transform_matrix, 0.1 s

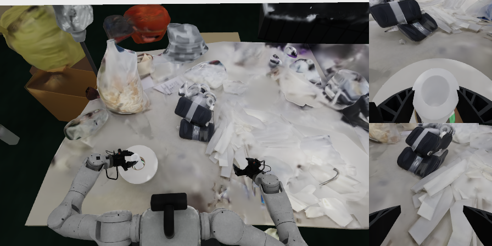R 359 -409 233, 75 32 -58, 38 -92 -2, 89. L 436 240 173, 34 -74 -58, -91 -41 -1, 52. Camera -84 -40 1416, 53 -3 -85, -4 -100 1
right matrix: 0.543 0.381 0.748 0.359 0.206 -0.924 0.321 -0.409 0.814 -0.020 -0.581 0.233; gripper: 0.089
left matrix: 0.230 -0.912 0.339 0.436 -0.529 -0.410 -0.743 0.240 0.817 -0.009 -0.577 0.173; gripper: 0.052

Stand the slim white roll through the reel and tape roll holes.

left matrix: 0.235 -0.912 0.336 0.435 -0.524 -0.410 -0.746 0.239 0.818 -0.001 -0.575 0.157; gripper: 0.012
